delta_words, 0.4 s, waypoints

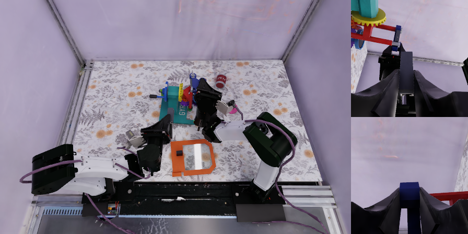R 110 738 606, 29 -1 96, -2 100 1, 24. L -41 727 425, 7 0 100, -20 -98 1, 18. Camera 965, -1 86 51, 100 1 0

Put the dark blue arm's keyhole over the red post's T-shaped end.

R left 4 down 2 near 2 tipaway 1 cw 3 close 24 L right 0 close 18
